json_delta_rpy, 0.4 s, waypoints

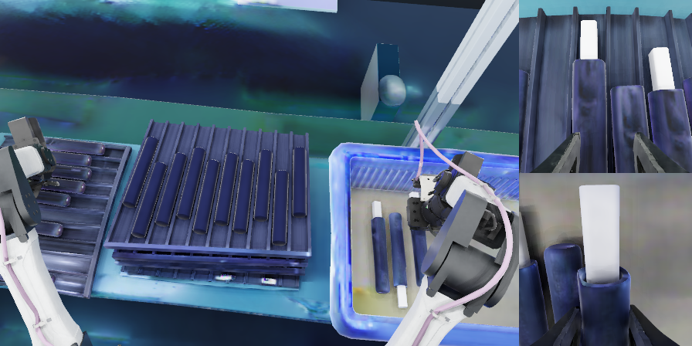R 401 -399 108, 12 1 -99, 3 -100 0, 31. L 413 560 90, 7 63 -78, 100 -7 3, 34. Camera 8 -46 1051, 46 3 -89, 10 -100 2

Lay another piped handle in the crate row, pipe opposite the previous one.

{"right": {"position": {"x": -10.3, "y": -2.6, "z": -8.0}, "rotation": {"roll": 0.3, "pitch": 2.2, "yaw": 0.0}, "grip": 0.00}, "left": {"position": {"x": -12.0, "y": 1.9, "z": -7.3}, "rotation": {"roll": 0.0, "pitch": 2.5, "yaw": 1.4}, "grip": 0.39}}
